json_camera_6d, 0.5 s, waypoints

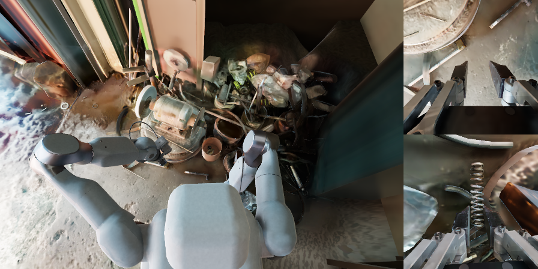R 226 286 1442, 31 2 95, -26 -96 11, 19. L -204 143 1278, 11 29 95, 67 69 -29, 29. Camera 1503, 2 -40 -92
{"right": {"position": [0.226, 0.286, 1.442], "rotation": [-0.913, 0.280, 0.296, -0.259, -0.960, 0.108], "gripper": 0.019}, "left": {"position": [-0.204, 0.143, 1.278], "rotation": [0.735, -0.668, 0.113, 0.668, 0.687, -0.285], "gripper": 0.029}}

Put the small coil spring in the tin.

{"right": {"position": [0.198, 0.241, 1.343], "rotation": [-0.904, 0.396, 0.158, -0.375, -0.915, 0.147], "gripper": 0.000}, "left": {"position": [-0.204, 0.143, 1.278], "rotation": [0.735, -0.669, 0.114, 0.669, 0.686, -0.285], "gripper": 0.030}}
